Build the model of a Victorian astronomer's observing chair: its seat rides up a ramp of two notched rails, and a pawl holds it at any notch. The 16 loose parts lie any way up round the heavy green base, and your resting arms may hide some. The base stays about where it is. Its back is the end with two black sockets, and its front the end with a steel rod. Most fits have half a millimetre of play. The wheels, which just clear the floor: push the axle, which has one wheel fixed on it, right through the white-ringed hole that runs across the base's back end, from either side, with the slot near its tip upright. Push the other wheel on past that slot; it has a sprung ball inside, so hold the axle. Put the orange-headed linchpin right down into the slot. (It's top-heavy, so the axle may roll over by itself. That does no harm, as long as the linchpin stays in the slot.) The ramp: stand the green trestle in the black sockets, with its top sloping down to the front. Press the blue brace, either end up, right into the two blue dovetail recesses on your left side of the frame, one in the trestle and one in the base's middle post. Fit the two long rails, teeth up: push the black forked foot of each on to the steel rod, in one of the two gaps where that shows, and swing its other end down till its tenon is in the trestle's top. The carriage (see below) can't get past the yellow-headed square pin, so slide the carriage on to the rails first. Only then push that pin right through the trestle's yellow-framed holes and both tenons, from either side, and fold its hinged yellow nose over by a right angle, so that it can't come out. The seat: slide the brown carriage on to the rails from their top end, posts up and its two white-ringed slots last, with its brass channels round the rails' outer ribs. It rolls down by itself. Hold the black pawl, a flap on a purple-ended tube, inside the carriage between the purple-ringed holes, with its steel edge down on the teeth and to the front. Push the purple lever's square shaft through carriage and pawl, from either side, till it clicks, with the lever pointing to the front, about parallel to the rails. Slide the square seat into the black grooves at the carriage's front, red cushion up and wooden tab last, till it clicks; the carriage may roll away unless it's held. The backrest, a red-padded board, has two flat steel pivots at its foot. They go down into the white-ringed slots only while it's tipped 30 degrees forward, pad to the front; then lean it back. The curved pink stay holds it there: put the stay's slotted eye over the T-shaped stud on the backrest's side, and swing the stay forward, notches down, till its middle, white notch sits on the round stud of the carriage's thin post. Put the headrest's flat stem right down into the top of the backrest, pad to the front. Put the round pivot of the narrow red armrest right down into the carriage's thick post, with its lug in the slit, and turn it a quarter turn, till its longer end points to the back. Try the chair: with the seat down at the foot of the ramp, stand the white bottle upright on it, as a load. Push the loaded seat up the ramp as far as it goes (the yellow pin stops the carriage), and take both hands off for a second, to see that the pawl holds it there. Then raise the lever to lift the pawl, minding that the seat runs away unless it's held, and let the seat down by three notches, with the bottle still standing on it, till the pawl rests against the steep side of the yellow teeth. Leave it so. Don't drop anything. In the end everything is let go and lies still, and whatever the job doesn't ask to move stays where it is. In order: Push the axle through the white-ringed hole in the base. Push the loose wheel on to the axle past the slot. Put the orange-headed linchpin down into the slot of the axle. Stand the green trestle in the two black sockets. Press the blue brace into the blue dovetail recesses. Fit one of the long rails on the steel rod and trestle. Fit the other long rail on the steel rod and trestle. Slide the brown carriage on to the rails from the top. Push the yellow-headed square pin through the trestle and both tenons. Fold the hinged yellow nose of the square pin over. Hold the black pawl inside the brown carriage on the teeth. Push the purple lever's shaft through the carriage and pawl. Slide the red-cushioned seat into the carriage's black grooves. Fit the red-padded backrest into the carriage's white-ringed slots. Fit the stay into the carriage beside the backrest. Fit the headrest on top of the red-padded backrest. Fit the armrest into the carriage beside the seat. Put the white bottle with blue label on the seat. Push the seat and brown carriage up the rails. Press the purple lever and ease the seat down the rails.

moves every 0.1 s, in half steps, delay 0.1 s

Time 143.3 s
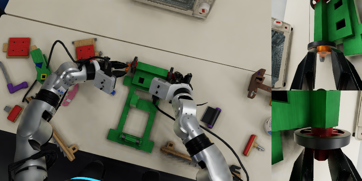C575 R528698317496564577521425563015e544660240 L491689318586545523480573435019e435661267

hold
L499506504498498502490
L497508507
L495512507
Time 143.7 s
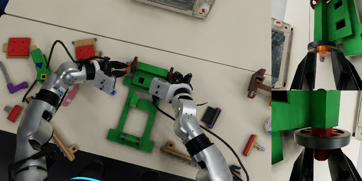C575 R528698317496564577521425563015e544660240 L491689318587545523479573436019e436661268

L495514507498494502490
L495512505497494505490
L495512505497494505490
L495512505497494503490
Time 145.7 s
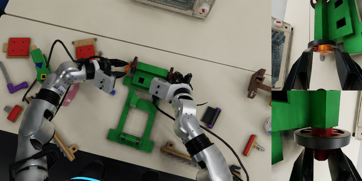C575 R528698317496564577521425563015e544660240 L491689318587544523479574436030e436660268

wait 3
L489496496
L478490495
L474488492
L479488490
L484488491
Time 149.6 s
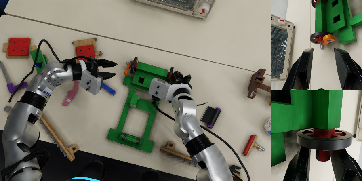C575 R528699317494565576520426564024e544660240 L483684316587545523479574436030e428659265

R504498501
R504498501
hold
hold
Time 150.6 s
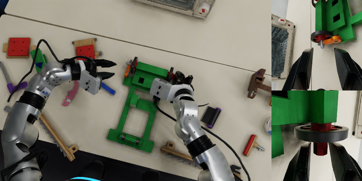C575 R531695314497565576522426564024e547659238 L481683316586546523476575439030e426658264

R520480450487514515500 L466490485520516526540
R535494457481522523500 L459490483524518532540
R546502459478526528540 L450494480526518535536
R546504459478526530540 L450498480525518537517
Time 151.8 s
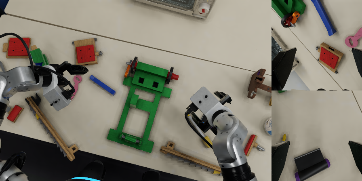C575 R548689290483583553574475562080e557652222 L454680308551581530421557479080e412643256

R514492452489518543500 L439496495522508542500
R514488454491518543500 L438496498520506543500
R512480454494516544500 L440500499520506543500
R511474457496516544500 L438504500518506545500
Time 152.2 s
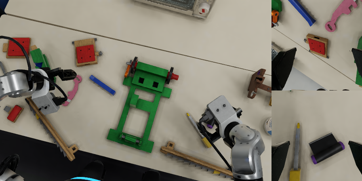C575 R550688281468580550584499554080e559651215 L444680307532587538408538489080e409639252

R513466456500514545500 L436504500518508545500
R513458456504514544500 L437504502518508545500
R513446456508512545500 L437502502518508545500
R513436456510512545500 L439500501518508545500
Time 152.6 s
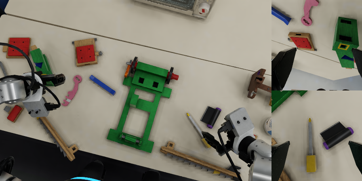C575 R552682273453570554586523546080e560650208 L434681306512588545401514498080e408637249

R513426458514510542500 L458498503513504530500
R511420459517508539500 L475498506508502517500
R507438470514506528500 L487500505504500507500
R507438470516504525500 L489498505
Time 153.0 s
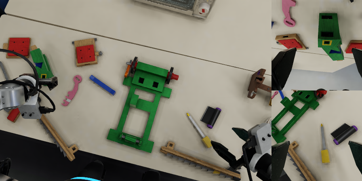C575 R554670266442553562582538544080e559648201 L430680306503587549400502501080e407635247

R507432466516502525500 L490498502
R508432461516502525500 L490500502
R505438466515500521500 L489498505
R502446473514500515500 L489498505
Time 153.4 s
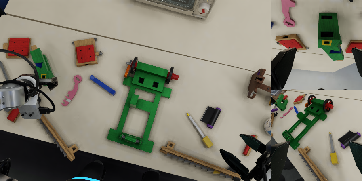C575 R555659260437539567577544547080e559647197 L430681306503587549400502502080e407635247

R501458477511500514500 L489498505
R501468479509500512500 L491498504
R502476481507500511500e496480482 L491498504
R500482484504500507500e496478484 L491498504
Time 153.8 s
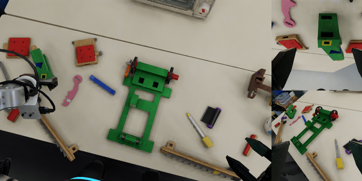C575 R556653257434531569574545550080e558646195 L430681306503587549400502502080e407635247

R500480490504498507500 L491498504
R500480492505498505500 L491498504
R502484489503500505500 L491498504
R502490489 L492500502
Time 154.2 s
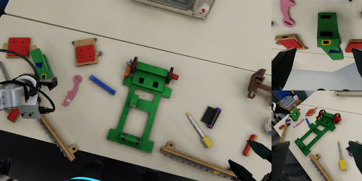C575 R555649256433527569572544553080e558644193 L430680306502587550400501502080e407635247

R502494491 L494500501
R502496491499500506500e498484490 L496500501
R503500493499500506500e498484490
R501498496
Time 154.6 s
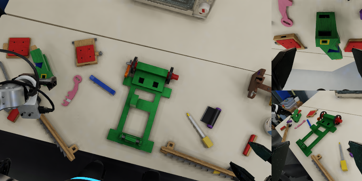C575 R555648255432526569571546553080e558643192 L429680306501587550400501502080e407635247

hold
R502504498
R503504497
R503504497
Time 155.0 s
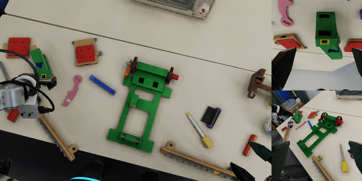C575 R555647255432524569571545554080e558642192 L429680306501587550400501501080e407635247

R503504497
R502504498
R502504498
R502504498
R503504497
R503504497
R502504498
R502504498
R502504498
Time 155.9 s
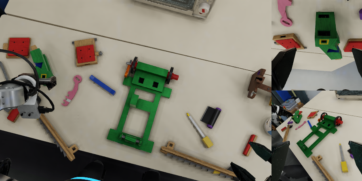C575 R555648255432525569571545553080e557642192 L429680306501587550400501501080e407635247

R502504498
R501504496
R499504496
R502504498
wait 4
L496520511500500500480
L494536520500500500480
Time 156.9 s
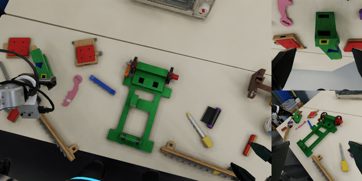C575 R555648255432525569571546553080e557642192 L429681307501586550400501501071e407636248

L493544524500500500489
L494538518
L495530515
L499526513
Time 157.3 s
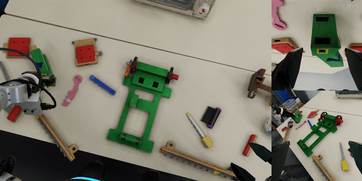C575 R555648255432525569571546553080e557642192 L428688310501586550400501501061e408639250

L500522510
L499520506
L501516506
L501516506
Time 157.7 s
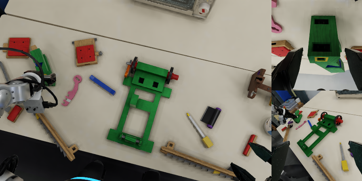C575 R555648255432525569571546553080e557642192 L428691312501586550400501501061e409641252

L501516506
L501514506
L502510502
L502506500
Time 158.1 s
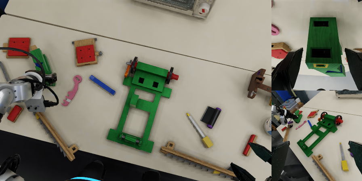C575 R555648255432525569571546553080e557642192 L427693313501586551400501501061e409642252

L504504499
L504504499
L504502499
L504502499
L504502499
L504502499
L504502499
L506502499
L504502499
hold
L504500499
hold
L504500499
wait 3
L502500500500500500460
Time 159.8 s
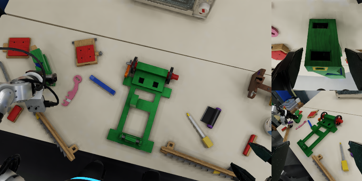C575 R555648255432525569571546553081e557642192 L427693313501587550400500501061e409642253

L500500500500500500460
L500490500500500500460
L500480500500500500463
L500460500500498500463
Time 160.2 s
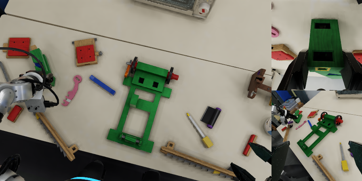C575 R555648255432525569571546553081e557642192 L427693313501587550400500501037e409642252

L500444500502498498463
L500458500
L500480500
L500494502
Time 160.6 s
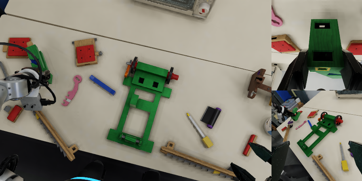C575 R555648255432525569571546553081e557642192 L427686312501587550400500501037e409640252

L501492504
L501492504
L503492503
L503492503
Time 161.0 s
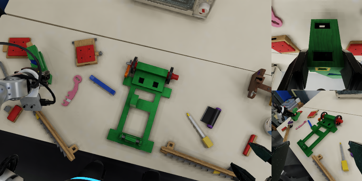C575 R555648255432525569571546553081e557642192 L427686312500587550400500501037e409640252

L503494503
L503494503
L503494503
L503494503
L503494503
L503494503
L500496502
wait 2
L521484520506494490490
L539470538512490479490
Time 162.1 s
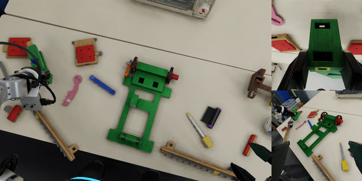C575 R555648255432525569571546553081e557642192 L428685313501586551400501500037e410640253

L542468540513488477490
L543466537510486473490
L552464540511486469490
L546470531508490474490
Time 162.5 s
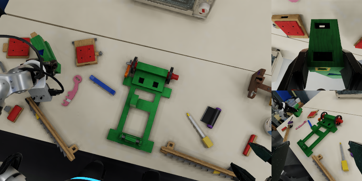C575 R555648255432525569571546553081e557642192 L437679321511581557402518493037e412641256

L545468529508486472490
L555460533507484466490
L567454534505484458490
L564452531501482457490
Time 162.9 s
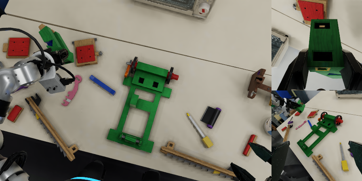C575 R555648255432525569571546553081e557642192 L447673326521576562408537486037e415643260

L561456525497482458490
L562456521494484456490
L561460515490486457490
L562460513486486456490
